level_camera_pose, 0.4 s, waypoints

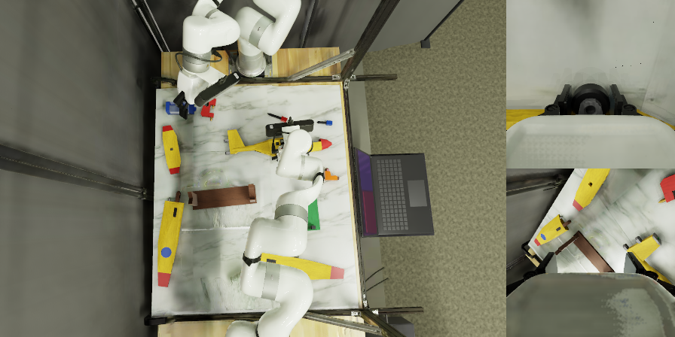R -190 1018 371, -17 85 -50, 59 49 64, 89. L 143 1259 256, 0 100 0, -99 0 -13, 44. Camera 1284, 0 98 17, 100 0 0
R452755343483585450559549564089 L536815314500600500401500487044

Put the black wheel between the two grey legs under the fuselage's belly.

L536815314500600500401500487056
